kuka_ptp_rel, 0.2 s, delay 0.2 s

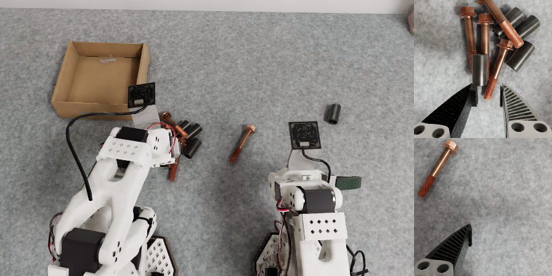R joints -7 -102 91 73 -89, 119 -118 45, 48 3 -88, 2 -100 -2, 111. L joints 3 -40 61 51 -70, 152 81 64, 29 -5 -95, 12 -99 9, 22. Camera -64 5 566, 44 2 -90, 1 -100 -2

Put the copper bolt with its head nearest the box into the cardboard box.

L: PTP_REL {A1 -0.58, A2 18.79, A3 -21.28, A4 7.21, A5 11.63}
L: GRIP(20.0)
